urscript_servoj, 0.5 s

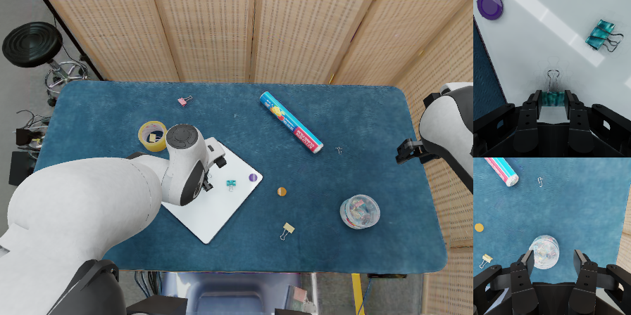R joints 11 -1 -28 -122 -1 120 -68, 513 -402 291, 0 0 -100, 13 -99 0, 50. L joints -17 20 4 -139 -5 159 -5, 477 143 39, 0 0 -100, -76 -66 0, 29. Camera 245 5 861, 37 3 -93, 10 -99 1
servoj([0.1995, -0.0254, -0.4861, -2.1270, -0.0167, 2.1023, -1.1873]) # right
rq_move(105) # right
servoj([-0.3023, 0.3494, 0.0687, -2.4229, -0.0881, 2.7667, -0.0833]) # left
rq_move(169) # left

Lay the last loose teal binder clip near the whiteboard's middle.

rq_move(104) # right
servoj([-0.3344, 0.3443, 0.0905, -2.4441, -0.0867, 2.7801, -0.1194]) # left
rq_move(255) # left
